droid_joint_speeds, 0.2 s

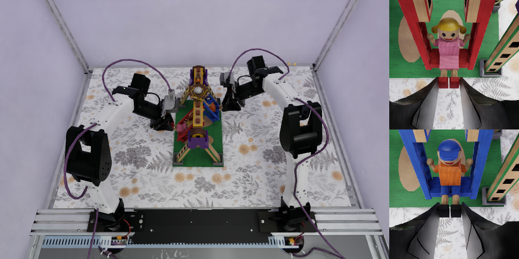R joints 11 124 105 -55 -56 -69, 428 -94 121, -1 84 -54, 100 0 -2, 28. L joints -13 102 80 -52 52 71, 333 111 127, -1 -80 -61, -100 2 -1, 28. Camera -169 11 944, 51 1 -86, 1 -100 -1

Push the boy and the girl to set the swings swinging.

[0.01, 0.00, 0.08, -0.11, 0.10, -0.01, 0.74, 0.02, -0.01, 0.02, -0.02, -0.02, 0.00, 0.74]
